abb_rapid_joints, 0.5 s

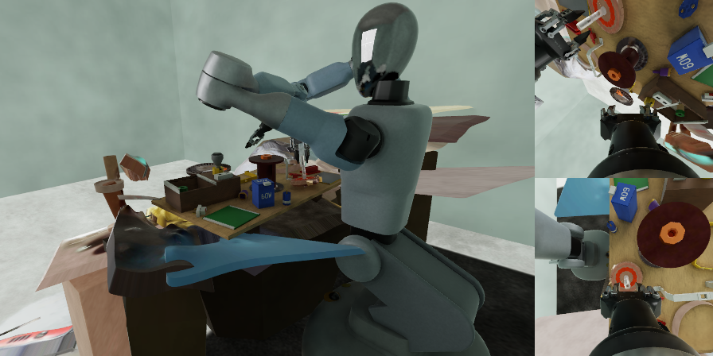R joints -95 -62 61 94 65 -26 -72, 410 -175 735, -22 8 -97, 98 1 -22, 46. L joints 114 50 -106 -126 19 28 67, 513 45 842, 80 -14 -58, -19 87 -46, 72. Camera -327 901 1052, 63 -72 -29, -75 -66 -1
T_ROB_R: MoveAbsJ [-95.2,-61.5,60.5,94.3,65.2,-26.5,-72.5], vmax, fine, tool0;
T_ROB_R: g_MoveTo 46.2;
T_ROB_L: MoveAbsJ [113.7,49.5,-106.3,-126.4,18.9,28.3,67.4], vmax, fine, tool0;
T_ROB_L: g_MoveTo 71.7;

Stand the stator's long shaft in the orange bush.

T_ROB_R: MoveAbsJ [-95.9,-63.6,57.1,97.1,68.9,-24.7,-66.6], vmax, fine, tool0;
T_ROB_R: g_MoveTo 45.5;
T_ROB_L: g_MoveTo 71.6;
